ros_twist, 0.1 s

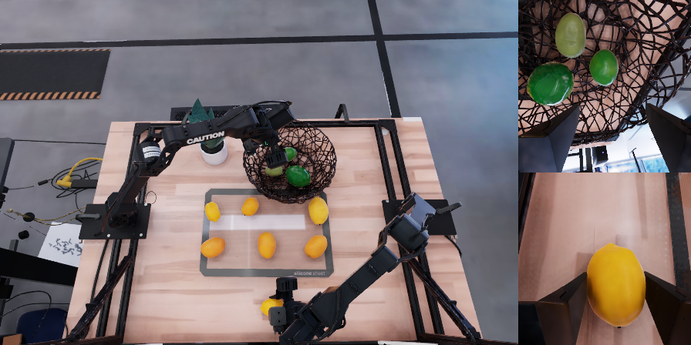R -274 -14 31, 15 56 -81, 98 3 20, 47. L 208 -42 159, 27 -38 -88, 95 24 19, 64. Camera -292 23 1014, 42 0 -91, -1 -100 -1

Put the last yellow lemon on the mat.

right_twist: {linear: {x: 0.002, y: -0.035, z: 0.081}, angular: {x: -0.03, y: -0.01, z: -0.01}}
right_gripper: {position: 0.003}
left_twist: {linear: {x: 0.000, y: 0.000, z: 0.000}, angular: {x: 0.00, y: 0.00, z: 0.00}}
left_gripper: {position: 0.065}
